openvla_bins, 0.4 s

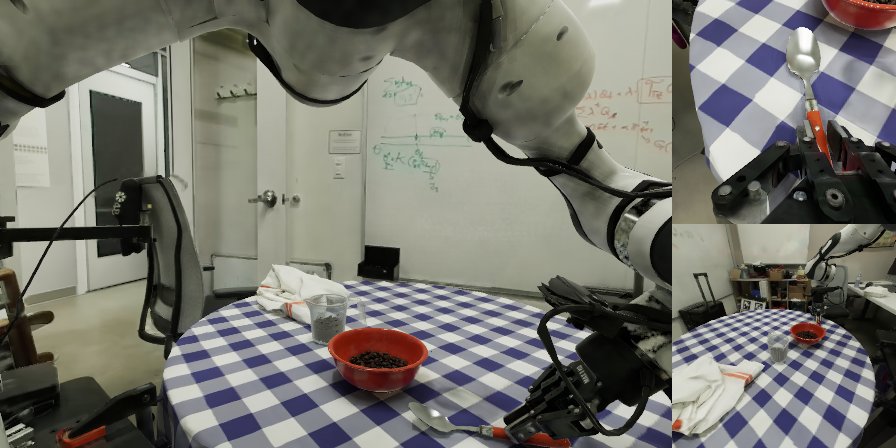R 224 251 446, -67 67 32, 36 -8 93, 16. Camera 306, 1 -100 -9

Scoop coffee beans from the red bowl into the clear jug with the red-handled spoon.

127 110 128 126 129 124 0
